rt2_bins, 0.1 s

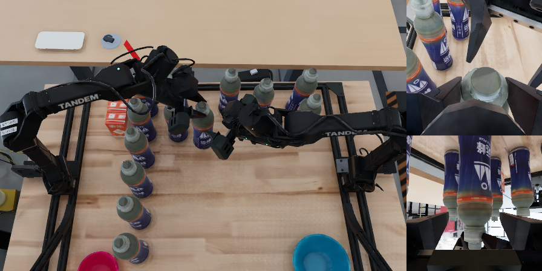R 117 -25 226, 47 72 -52, -83 55 1, 76. L 142 15 260, -3 -78 -63, -100 3 1, 39. Camera -293 4 1018, 42 1 -91, -1 -100 -1

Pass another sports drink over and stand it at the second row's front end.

0 128 127 129 128 128 128 10 128 128 128 128 128 128 255
